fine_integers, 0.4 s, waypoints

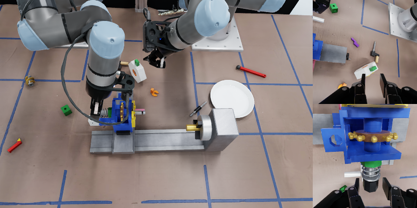R 532 -143 137, 13 -25 -96, 99 2 13, 47. L 356 25 225, -35 -47 -81, -91 -5 42, 28. Camera 869 17 792, -49 6 -87, 2 100 5
53163,-14257,13650,20192,20313,-1278,4713,35582,2525,22462,19195,-16273,522,2813

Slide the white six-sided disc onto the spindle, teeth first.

53492,-14283,13659,21463,23375,-8260,4740,32295,284,19294,15261,-23022,1271,2766
